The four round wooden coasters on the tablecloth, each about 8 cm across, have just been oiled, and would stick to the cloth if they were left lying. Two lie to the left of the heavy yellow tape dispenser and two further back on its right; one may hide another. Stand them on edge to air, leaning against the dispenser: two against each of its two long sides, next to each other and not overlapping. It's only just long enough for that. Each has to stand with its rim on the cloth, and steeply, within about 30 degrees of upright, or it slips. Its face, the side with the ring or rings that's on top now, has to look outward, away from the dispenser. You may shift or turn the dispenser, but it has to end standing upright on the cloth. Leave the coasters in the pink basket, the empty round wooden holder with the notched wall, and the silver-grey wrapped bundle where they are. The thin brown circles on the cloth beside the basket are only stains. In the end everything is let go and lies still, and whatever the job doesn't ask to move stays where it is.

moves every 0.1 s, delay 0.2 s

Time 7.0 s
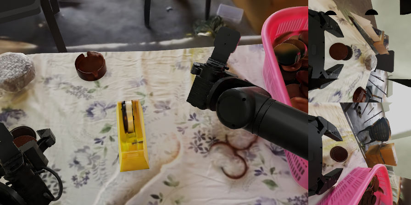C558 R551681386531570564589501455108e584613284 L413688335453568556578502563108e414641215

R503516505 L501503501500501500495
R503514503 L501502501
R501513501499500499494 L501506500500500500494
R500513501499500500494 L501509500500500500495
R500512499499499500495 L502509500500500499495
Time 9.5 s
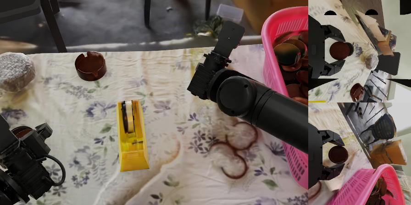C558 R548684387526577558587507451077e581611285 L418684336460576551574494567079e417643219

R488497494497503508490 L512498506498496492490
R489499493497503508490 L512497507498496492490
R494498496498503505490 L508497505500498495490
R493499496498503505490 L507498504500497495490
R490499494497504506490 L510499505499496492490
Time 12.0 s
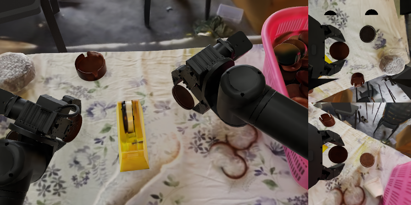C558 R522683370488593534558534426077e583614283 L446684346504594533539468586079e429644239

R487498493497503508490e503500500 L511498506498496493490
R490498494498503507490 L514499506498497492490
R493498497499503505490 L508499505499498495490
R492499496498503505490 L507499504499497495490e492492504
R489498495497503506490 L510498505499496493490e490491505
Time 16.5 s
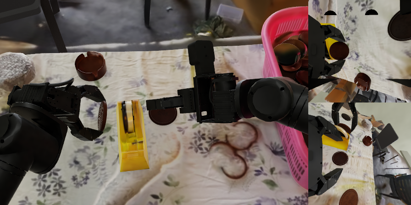C558 R505682363450576541585535539108e599606284 L467685353543586527504468595079e422633249

R502504501506491496500
R502503502505493497500 L501501501500500499490
R500504501506491497500 L502500501500499498490
R501504502507490496500 L502501501
R501504502506492497500 L501502500
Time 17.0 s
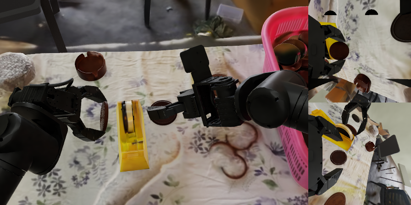C558 R504683363446574540577524560108e599604285 L468685353545585527501469595079e421632249

R501504502505493497500 L501502499499499499490
R502504502505493497500 L501502499
R501503502505493497500 L501502499499500498490
R502503502504495498500 L500503499
R502504502504495498500 L499502500
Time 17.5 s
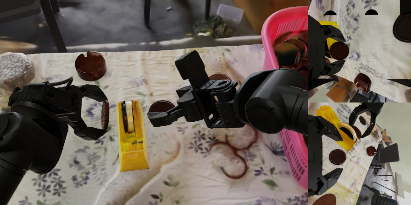C558 R503685363443572539568515572108e599603285 L468685354546585528500469595079e422633249

R502504502505494498500 L501501500500499499490
R503505503505493497500
R503505502505493497500 L502500500499499498490
R503502503504496498500
R502502502503496498500
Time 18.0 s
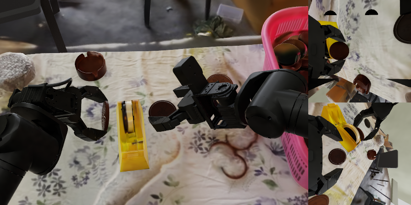C558 R503687363440571538558506581108e599603285 L468686354547584527499470595079e422633249

R502502502504494498500
R503502503503497498500
R504502503
R503501503
R503501502
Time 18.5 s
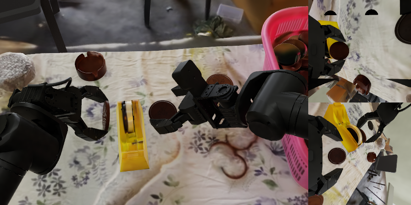C558 R502687363439570537552501585108e599602285 L469686354548583527498470595079e422633249

R503501502
R503501502
R502501502
R502500501
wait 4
R501506501500500500495
R502512501500500500495
R501512500500499500495
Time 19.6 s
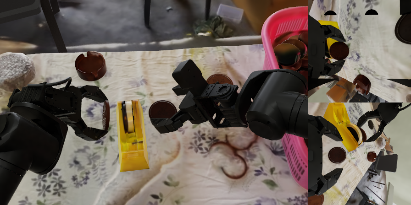C558 R503688363440571537552500585108e598602285 L469685354548583527498470595079e422633249

R500511498499499500492
R500510500500500500494
R500510500500500500495
R499508499
R499504499500500500467
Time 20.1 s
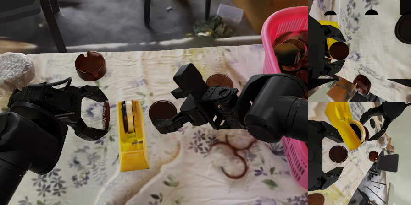C558 R504692364440571537552500585099e597604285 L469685354548583527498470595079e422633249

R499502499500500500468
R499502499500500501473
R499502498500500501488
R499502499500500500489
R500502499499500500489
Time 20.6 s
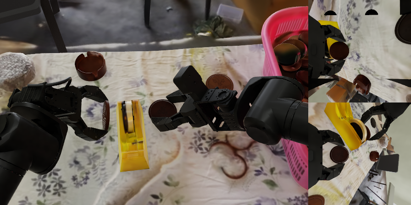C558 R504693364440570537552500585077e596605285 L469685354548583527498470595079e422633249

hold
R500495499
R500489499
R500488500
R499484503
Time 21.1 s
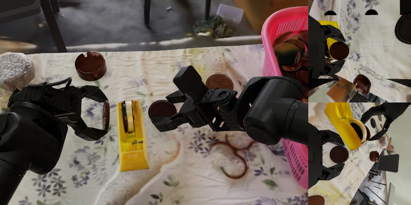C558 R504693363440571537552500585077e597605285 L469685354548583527498470595079e422633249

R499481503500501501490
R498479503500502501490
R498479503
R498485502500501501490
R500486503496506503490
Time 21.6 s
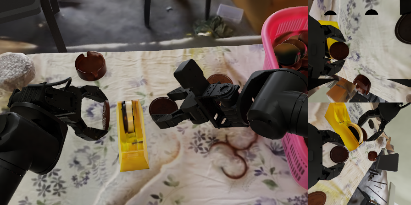C558 R504687363440571537553501585077e599602285 L469685354548583527498470595079e422633249

R500485502492511505490
R500485502490513506490
R500489501489514506490
R501494501489515506490
R502495501489515505490
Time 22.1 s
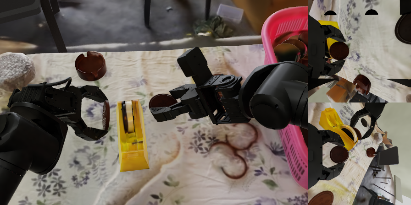C558 R505682363442573537566515574077e600600285 L469685354548583527498470595079e422633249

R502495501489514505490
R501494501489514506490
R500495500489515506490
R500496500489515506490
R499496501489515506490
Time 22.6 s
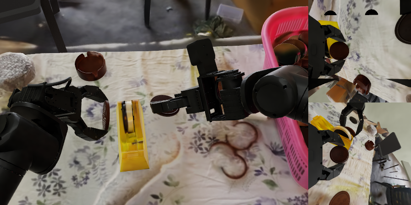C558 R506681362445575537580534549077e600602285 L469685354548583527498470595079e422633249

R499496501489515506490
R498496500489514506490
R499497501489514506490
R499497501489515506490
R498497500489515505490
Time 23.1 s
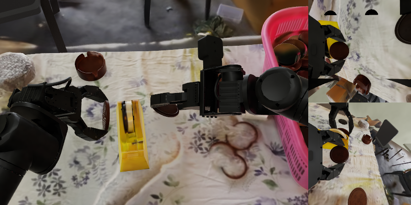C558 R506681361448578534585549518077e600606284 L469685354548583527498470595079e422633249

R497497499489515505490
R496497499489515506490
R496498499489514506490
R496498499489514506490
R496498499489515506490
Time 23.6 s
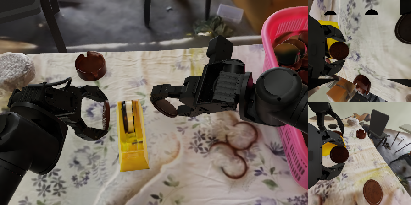C558 R506681360450581532581556484077e599610283 L469685354548583527498470595079e422633249

R497499499489515506490
R494499497489514506490
R495499498489514506490
R494499498489515506490
R495500498489515506490
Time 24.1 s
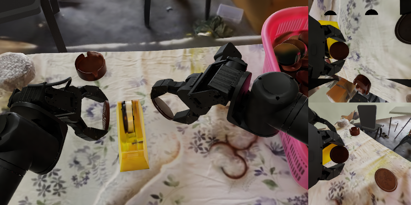C558 R506681359451582528567557452077e596614281 L469685354548583527498470595079e422633249

R494500497489514506490
R495500499490513505490
R495499500493509504490
R496500500495506503490
R498501501495507502490e492509496
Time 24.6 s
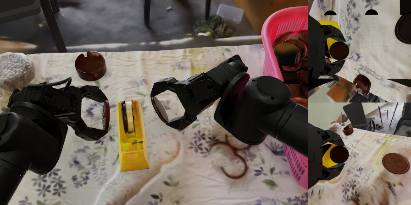C558 R504682358450583525548550428077e593618280 L469685354548583527498470595079e422633249

R497501500495507502490e491510496
R496501500495507503490
R498501501496506503490
R498501501496506503490
R498501501495506502490
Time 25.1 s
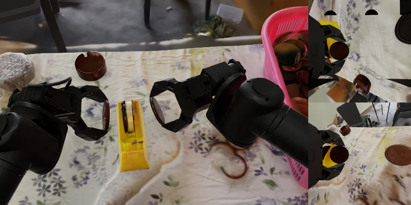C558 R503683358450583523538546419077e589621279 L469685354548583527498470595079e422633249

R497501501495507502490
R497500501495507503490
R497500500496505503490
R498501501496506502490e491507496
R498501501495507502490e490507496
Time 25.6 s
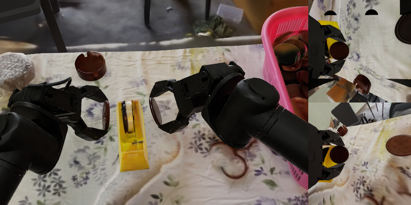C558 R501685357449583522527540413077e587622278 L469685354548583527498470595079e422633249

R497500500497504502490
hold
hold
hold
hold
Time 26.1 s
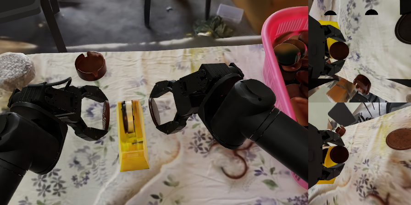C558 R501685357449583521522536409077e584624277 L469685354548583527498470595079e422633249

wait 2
R495502499499500501490 L505502500
R489504498499500502490 L510504501
R487504498 L512506501
R489505498 L510506501
R494506498 L505506501
R497505499 L502505501
R499504499500499500514 L501505500500500500514
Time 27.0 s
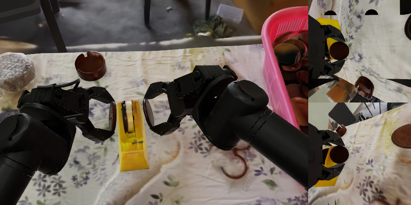C558 R497687357447582521520536409077e581624277 L473687354548583527497470595079e424634250

R500502499500499500513 L502504498500500500510
R500501500500500500510 L502503498500500500507
L501502499
L500502499
L500502499
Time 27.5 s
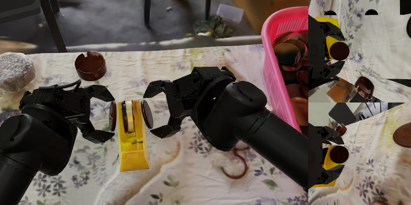C558 R496687357447582520521536409088e581624277 L473688355548583528497470595088e425634250

hold
R503498499 L497497499
R506495499 L494495498
R510493499501499499500 L489492497
R512491500 L487491496500501501500
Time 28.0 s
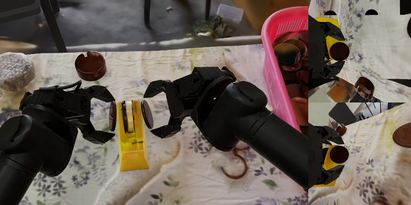C558 R497687357447582520521536409089e581624277 L473688354548583528497470595088e424634250

R511492500 L489492497
R512495503502499496511 L489495498501502505511
R513497506504497492511 L487496497501503508511
R513496508505496491509 L486496497502503509509
R508495506504497494500 L490496499501502506500
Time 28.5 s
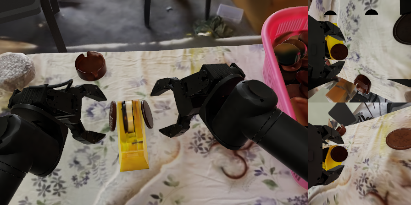C558 R502685357450584521524537410093e585624277 L468685353545585527501469595092e421633248

R509497506504497495509 L490499498501503505510
R512499508504497493508 L486499498502503507509
R514499510505497492507 L483500498502503509508
R513498510505496491500 L486500497501504509500
R510499507503497494500 L490499498501503505500
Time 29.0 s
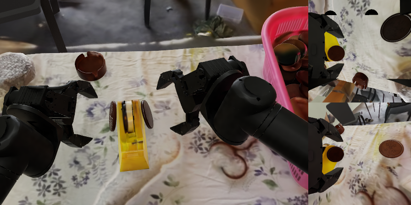C558 R506684359458588524532539414104e586621279 L462685352536589528508467594104e418631248

R510498508503498495500 L489498499501502505500e490490500
R512499509504497493500 L486499498501503507500e489488500
R514499510505497491500 L484498498502503509500
R514499510505497491500 L485499498502503509500
R510499507503497494500 L491499498501502505500
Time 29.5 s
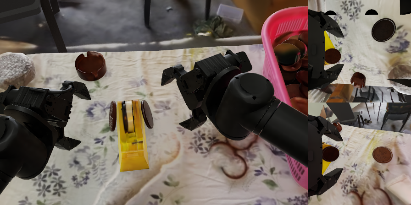C558 R512684363468591528543540419108e586618281 L455685350525593528518467593107e414627247

R511499507503497494500 L489499498501503506500
R514499509504497493500 L485499498502503508500
R515499510504497492500e502489505 L484499498502503508500
R515499510504497492500e501489506 L485499497501504508500e491489499
R511498509504498494500 L489499498501503506500e492489500
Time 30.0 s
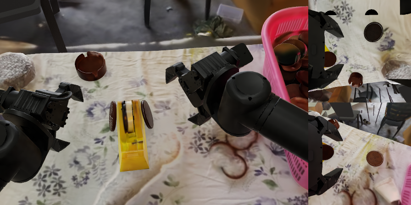C558 R517685367477592532552539424108e586616282 L448685349514594530527467591107e411625246

R511499509504497494500 L489498499501503506500
R512499509504497492500 L488500498501503507500
R514498511505497492500 L484499498502503508500
R513498510505496492500 L485499497502503508500
R509499507503497494500 L489499498501502506500
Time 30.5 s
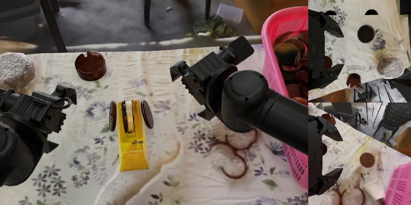C558 R523685370487592537560537429108e586613284 L442685348504595531535469588107e408621245

R511498508503498494500 L490500497500503506500
R512498509504497493500 L486499497501503508500
R512499509505496492500 L484499498502503508500
R513499510505497492500 L485500497501503508500
R510498507503498494500 L489500498501502506500
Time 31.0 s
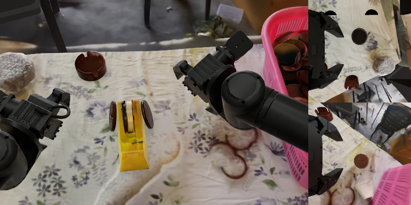C558 R528685374496590542569534435108e586611284 L435686347494594534543472586107e406620243

R510498507503498494500 L490500498501503506500e494492498
R511498509504497493500 L486499498501503507500e493491498
R513499509504496492500 L483498498502503508500
R512498510505496492500 L485499498502503508500
R509498507504497494500 L490500497501503506500
